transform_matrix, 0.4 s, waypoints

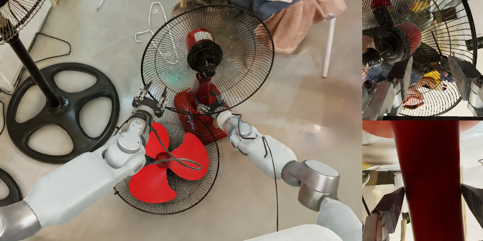R 745 -141 131, 90 27 -35, -28 96 0, 68. L 629 48 476, 80 -45 -40, 55 81 19, 43. Camera 81 118 1433, 40 -10 -91, -25 -97 0
right matrix: -0.340 -0.285 0.896 0.745 -0.098 0.959 0.268 -0.141 -0.935 0.003 -0.354 0.131; gripper: 0.068
left matrix: -0.241 0.551 0.799 0.629 0.376 0.812 -0.447 0.048 -0.895 0.193 -0.403 0.476; gripper: 0.043

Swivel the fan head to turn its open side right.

right matrix: -0.340 -0.284 0.897 0.745 -0.096 0.959 0.267 -0.141 -0.935 0.005 -0.353 0.131; gripper: 0.026
left matrix: -0.324 0.549 0.771 0.644 0.163 0.835 -0.526 0.113 -0.932 -0.044 -0.360 0.476; gripper: 0.037
